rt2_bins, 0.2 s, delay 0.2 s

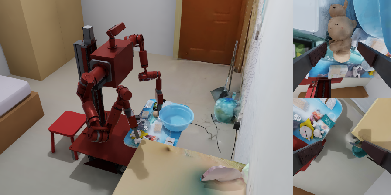R 323 -405 235, 23 5 -97, 60 -79 10, 94. L 323 76 39, 11 -24 -96, 40 -88 26, 73. Camera 784 -1473 1279, -28 78 -56, 94 34 0

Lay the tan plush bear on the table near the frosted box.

0 128 128 128 128 128 128 0 129 128 127 127 128 128 168
